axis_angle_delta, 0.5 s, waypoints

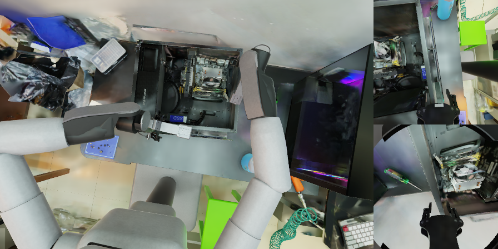R 664 -254 171, 34 -2 -94, 16 99 4, 49. L 359 25 168, -1 -18 -98, -100 5 0, 65. Camera 338 -84 1028, 6 1 -100, 16 -99 0

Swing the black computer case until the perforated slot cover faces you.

right position: 0.1 -0.5 0.1; rotation: -0.89 -0.46 -0.05 0.1; gripper: 4.9
left position: 0.0 0.7 -0.1; rotation: 0.19 -0.86 0.47 0.4; gripper: 5.8
